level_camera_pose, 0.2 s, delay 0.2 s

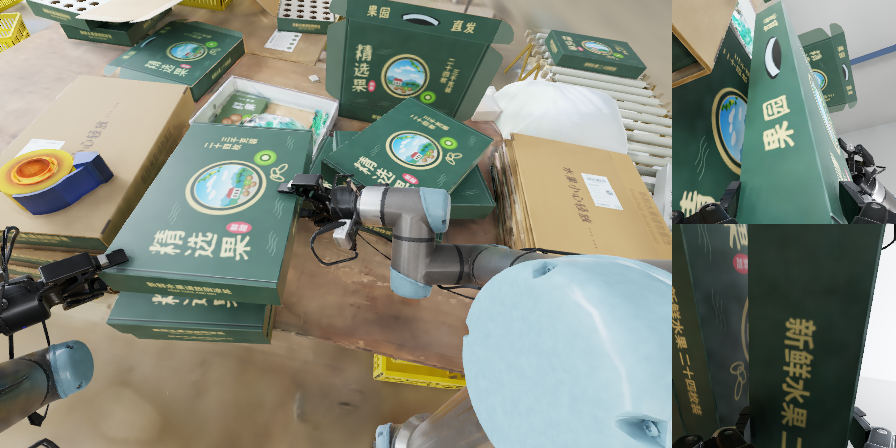R -60 517 425, -88 36 32, -37 -93 5, 75. L -332 517 260, 72 27 63, 38 -92 -4, 80. Camera 767, 6 81 58, 100 -8 0
R485629356412536532463407505075 L417629315572527563538408496080

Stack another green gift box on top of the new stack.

R478634353411536529463407504038 L411634310570528566539408498038
